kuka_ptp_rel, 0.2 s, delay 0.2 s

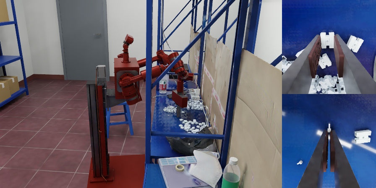R joints 17 96 -30 -70 119 67 53, 423 -131 20, 0 1 -100, 21 -98 -1, 2. L joints -19 95 24 -69 -118 74 125, 491 115 18, 0 0 -100, 19 98 0, 16. Torso joints 586. Base. Camera -23 -1786 804, 10 93 -34, 99 -10 0

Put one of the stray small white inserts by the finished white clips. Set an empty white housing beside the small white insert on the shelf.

R: PTP_REL {A1 1.03, A2 -6.89, A3 0.99, A4 -8.17, A5 -3.14, A6 -0.08, A7 -19.17}
R: GRIP(0.0)
L: PTP_REL {A1 -2.17, A2 1.66, A3 1.35, A4 -0.11, A5 -3.22, A6 -0.86, A7 -19.68}
L: GRIP(0.0)
SET_base({forward 0.0, left 0.0, turn_left 0.08})
